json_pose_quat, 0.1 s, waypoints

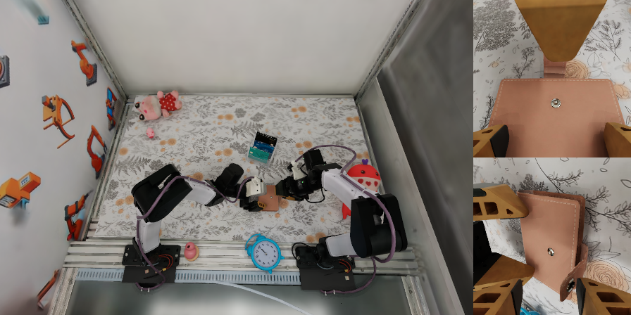R 215 -161 57, -2 64 -77, -1 -77 -64, 39. L 219 -98 29, 1 -87 -49, -100 -1 0, 66. Camera -118 -12 946, 48 2 -87, 2 -100 -1
{"right": {"position": [0.215, -0.161, 0.057], "rotation": [0.341, -0.940, 0.003, 0.012], "gripper": 0.039}, "left": {"position": [0.219, -0.098, 0.029], "rotation": [0.355, 0.613, -0.607, 0.359], "gripper": 0.066}}

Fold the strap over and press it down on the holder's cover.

{"right": {"position": [0.217, -0.150, 0.058], "rotation": [0.341, -0.940, 0.004, 0.006], "gripper": 0.033}, "left": {"rotation": [0.354, 0.614, -0.607, 0.358]}}
